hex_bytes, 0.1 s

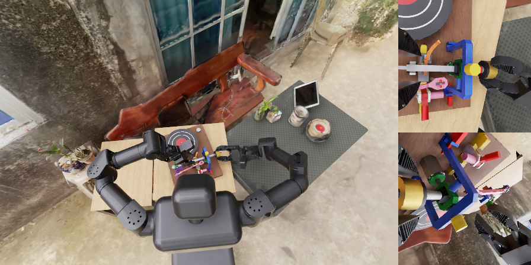R 91 1171 496, -95 29 10, -19 -82 54, 54. L -68 1120 441, 49 85 18, 33 1 -94, 36. Camera 1300, -2 87 49, 100 2 0

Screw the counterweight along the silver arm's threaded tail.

8067F78037A37F87406E08008008008008008009D7
